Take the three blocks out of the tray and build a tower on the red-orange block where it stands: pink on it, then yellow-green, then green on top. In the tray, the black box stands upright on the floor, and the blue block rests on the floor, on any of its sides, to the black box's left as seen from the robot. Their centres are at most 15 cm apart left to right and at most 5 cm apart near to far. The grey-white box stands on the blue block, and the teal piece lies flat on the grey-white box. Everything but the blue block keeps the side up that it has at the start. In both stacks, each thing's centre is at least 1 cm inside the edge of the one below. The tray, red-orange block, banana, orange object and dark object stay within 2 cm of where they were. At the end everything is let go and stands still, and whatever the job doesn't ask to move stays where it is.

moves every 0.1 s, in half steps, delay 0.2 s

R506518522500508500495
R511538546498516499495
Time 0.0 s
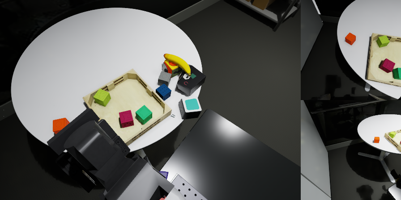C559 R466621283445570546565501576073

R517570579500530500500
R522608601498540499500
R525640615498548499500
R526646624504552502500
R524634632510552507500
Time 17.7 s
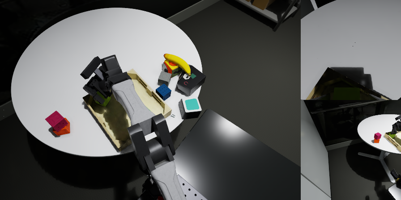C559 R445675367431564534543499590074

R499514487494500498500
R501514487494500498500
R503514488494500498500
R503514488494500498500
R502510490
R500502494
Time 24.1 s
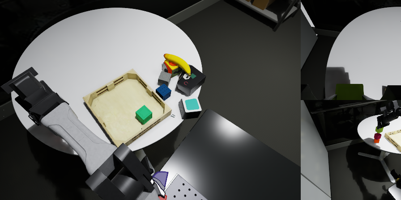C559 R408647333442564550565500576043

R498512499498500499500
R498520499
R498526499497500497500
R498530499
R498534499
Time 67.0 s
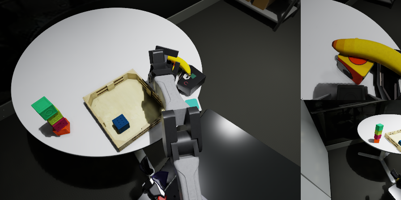C559 R517678394527563573594499466070

hold
R500498500498500499469
R500496500498500499469
R488484497500498500482
R474472495499496502500
R475434492506496502500
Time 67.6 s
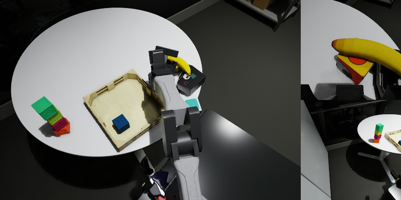C559 R517679393527563573594499466042

R475396487509494504500
R475346481516488504507
R477294484526480506500
R448288465527466507500
R419302446527452507500
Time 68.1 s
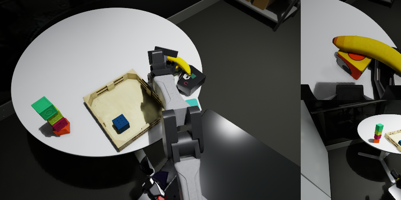C559 R517675390527564572595497468042

R392354426521440507500
R374404414516430504500
R361438402514422504500
R361450393514416504500
R361444391519416506500
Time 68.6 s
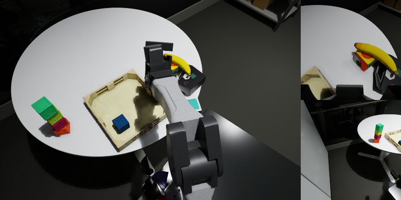C559 R506654374506561579600498493042

R360432395525416508500
R366434406528422510500
R374444414526428511500
R393460429519444510500
R411472438513456510500
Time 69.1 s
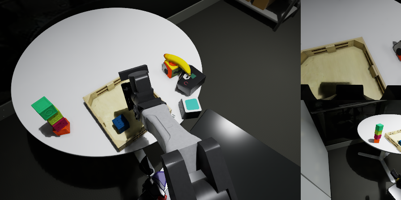C559 R484659348471563572592498540042

R430470455509470508500
R442464467509476508500
R457450484511484511500
R467446495512488512500
R476444501512492512500
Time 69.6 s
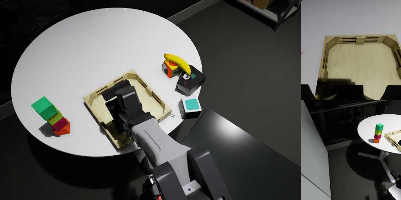C559 R473664336457564563581498558042

R478442501512492512500
R478442501512492512500
R478442501512492512500
R480448502511494509500
R484466502508496508500
R491490501
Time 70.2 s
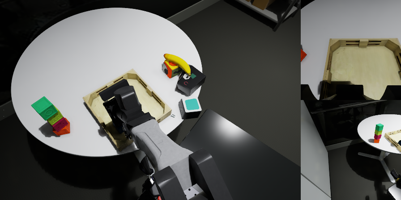C559 R471660336453561564580499560042

R497504501
R502508501
R502508501
R502508501
R502508501
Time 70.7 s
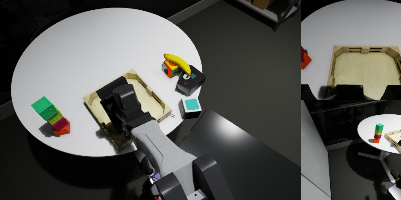C559 R469656336450558565579499562042

R502508501
R502508501
R502508501
R502508501
R502508501
R503520499497500497500
R503532497493500495500
R503542497492500494500
R504550495490500493500
R503544497492500494500
R503534497493500495500
R503522499
R503516499
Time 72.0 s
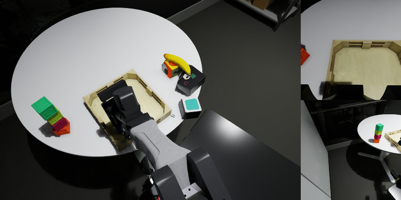C559 R469662335452562562579500562042

R503514499
R503514499
R503514499
R503514499
R503512499
R502508501
hold
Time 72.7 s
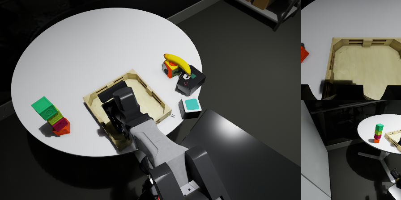C559 R469664335452563561579500562042

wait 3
R503510499498500499500
R503520499496500498500
R503524497494500498500
R503522497
R503518497494502498532
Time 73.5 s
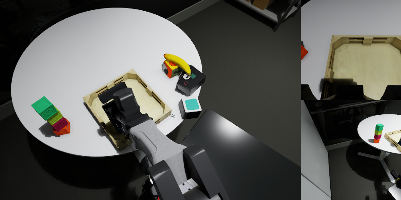C559 R469665335452564561579500562042

R503516497496502498532
R503508497496500498521
R501494498500500500500
R499472502506500502500
R500454504508500506500
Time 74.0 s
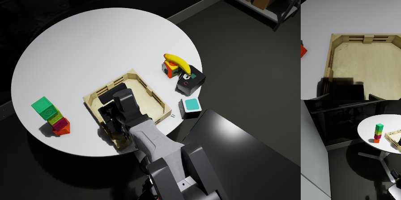C559 R469667335453564560579500562075

R498422506514500508500
R497390507521500511500
R496366509527502514500
R498358506529502514500
R548384510518512508500
R595414512510520502500
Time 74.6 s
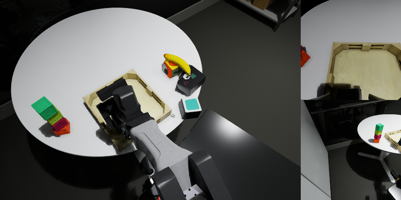C559 R469657336450558565579499562074

R647450512489530491500
R685482509470538479500
R688510497449538472500
R680522490439534470500
R675548483427532471500
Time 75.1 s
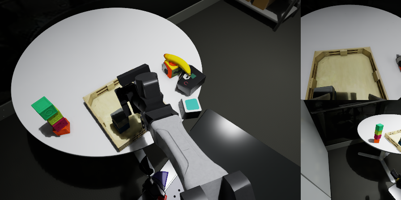C559 R490645343462557573588497548074

R676584468414532472500
R668600452414530479500
R657590443419528485500
R629564442439524491500
R607542452458522495500
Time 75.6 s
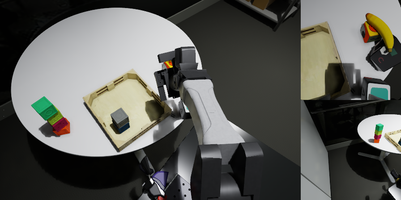C559 R524651350487583555596497527074

R578524459473516497500
R560516471481514499500
R533508479486508498500
R516502483489504500500
R506498481490502498500
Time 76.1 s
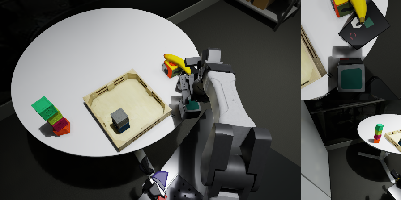C559 R544660347495592539599500514074

R505498483492502499500
R505496483492502499500
R505496483492502499500
R504496484492500499500
R502498490
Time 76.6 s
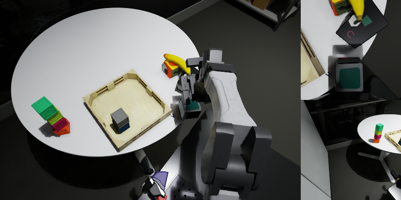C559 R544660346495592538599500513074

R501502492
R500506496
R501506498
R500504500
hold
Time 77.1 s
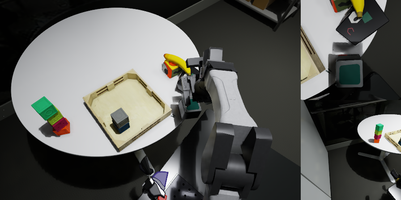C559 R545659344496594535599500513074

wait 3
R495508517504498502500
R490518533508494501500
R491528542510494502500
R490532550512492503500
R490524550514492504500
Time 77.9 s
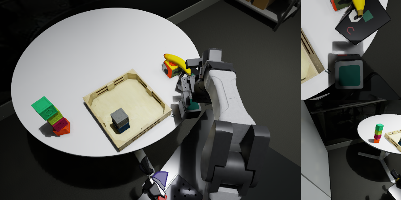C559 R545662345495594534599500514074

R489516545516494504500
R488502538516494504500
R488496534514496504500
R488496529513496505500
R486496527511496505500
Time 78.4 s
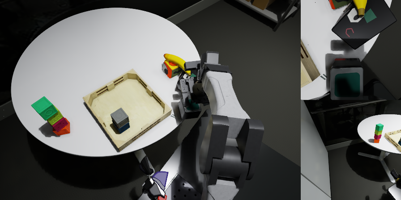C559 R545667348495594534599499516074

R486496527511496505500
R487496525511496505500
R488496523509496504500
R489496517507496503500
R492498509
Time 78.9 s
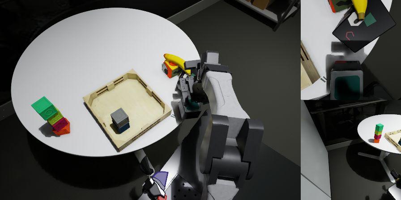C559 R545667350494593536599500516074

R495500502
hold
R502502496
R502502494
R502502494
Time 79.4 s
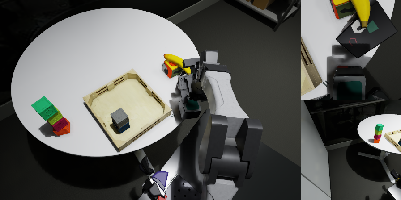C559 R543667352493592539598500518074

R502502494
R502502494
R502502494
R502502494
R502502494
R500510494496502500500
R501518492494502500500
R502524490493502501500
R500528489491502501500
R502526490493502501500
R502522490493502501500
R501516492
R501514492
R501512492
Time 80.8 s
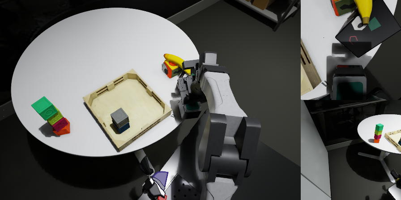C559 R543669351492592537598501518074

R501512492
R501512492
R501510492
R500508494
R500506494
R500504496
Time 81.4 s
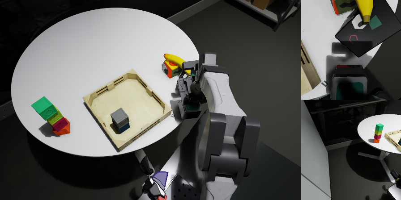C559 R543670351492593537598501518074

R500502496
R500502496
R500502496
R500500496
R500500496
R500502496
R500502496
R500502496
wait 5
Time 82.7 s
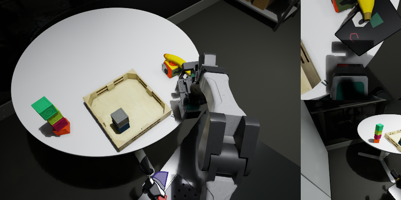C559 R543671350492593535598502518074

R500500500500500500486
R498500499500500500486
R499488502503500499493
R500478504505500498494
R504464500507500499494
R509450495510502498504
R508442491512502498500
R505434489512502497500
R506434500514502497500
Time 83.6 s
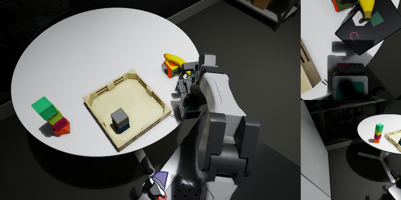C559 R543671349492593535598502518067

R507434509516502498500
R508436512517500496500
R508440512516500498500
R508440512516500498500
R507440514517500496500
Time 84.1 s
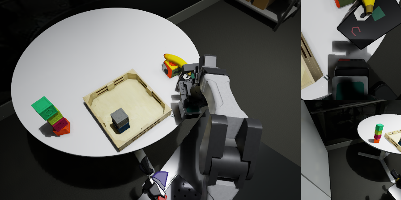C559 R543670347492594534598502517067

R505444513514500497500
R503460512512500498500
R503482508505500498500
R502500505
R502504505
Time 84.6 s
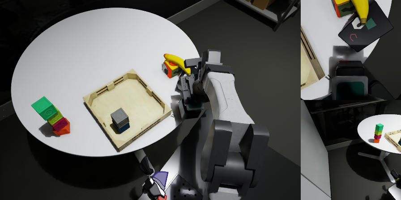C559 R544662348493591540599500517067

R502506505
R502504505
R502504505
R500504504
R500504504
R500504504
R501506503
R499508502
R498510499
